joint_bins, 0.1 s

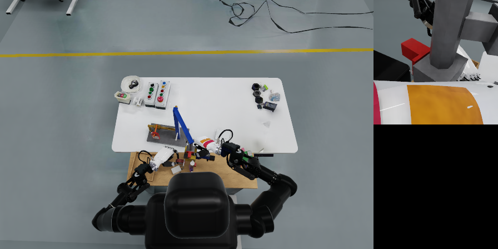R joints 38 -31 44 115 -72 20 -30, 325 -4 221, -38 82 -43, 88 46 10, 20, tips -70 114 181, -80 164 200, -69 120 144, -87 119 134, -108 124 126. L joints 2 26 -57 -108 119 -11 5, 313 68 95, -19 -81 -55, 97 -22 -1, 17, tips -1 144 169, 5 187 182, 17 144 132, 32 153 122, 53 161 116. Camera -15 8 1237, 44 1 -90, 1 -100 -1

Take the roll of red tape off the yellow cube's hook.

128 128 128 128 128 128 128 9 128 128 128 128 128 128 128 128 128 128 128 128 128 128 128 124 126 130 131 130 126 129 0 128 128 128 128 128 128 128 128 128 128 128 128 128 128 128
